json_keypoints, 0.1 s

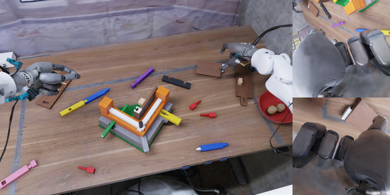R 683 -414 105, 22 14 -97, -90 42 -15, 82, tips -42 -112 249, -41 -212 250, -8 -135 151, 11 -139 143, 32 -146 135. L 566 204 306, 2 -89 -46, 74 32 -59, 26, tips -21 149 240, -20 182 239, 0 141 147, 18 144 139, 35 150 128. Camera 48 86 883, 55 -12 -83, -21 -98 0
{"right": {"points": [656.3, -430.5, 220.7, 728.9, -435.7, 112.4, 637.1, -392.8, 97.3], "thumb": [-41.6, -112.0, 248.9], "index": [-41.3, -211.6, 250.1], "middle": [-8.2, -134.8, 151.3], "ring": [11.0, -138.5, 142.9], "little": [32.3, -146.0, 135.2]}, "left": {"points": [563.0, 310.2, 361.3, 582.6, 211.4, 292.1, 548.4, 196.5, 319.1], "thumb": [-21.3, 149.2, 239.6], "index": [-20.2, 181.6, 239.4], "middle": [0.2, 141.2, 146.5], "ring": [17.9, 144.5, 138.6], "little": [35.4, 150.0, 128.3]}}

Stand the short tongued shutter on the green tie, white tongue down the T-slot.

{"right": {"points": [658.6, -433.5, 211.5, 732.1, -439.7, 103.2, 638.0, -394.9, 88.0], "thumb": [-41.4, -112.4, 249.0], "index": [-41.1, -211.0, 250.2], "middle": [-8.3, -134.9, 151.3]}, "left": {"points": [562.8, 310.1, 361.2, 583.4, 211.8, 291.2, 547.4, 196.0, 319.7], "thumb": [-21.2, 149.5, 239.5], "index": [-20.1, 181.1, 239.2], "ring": [17.9, 144.5, 138.5]}}
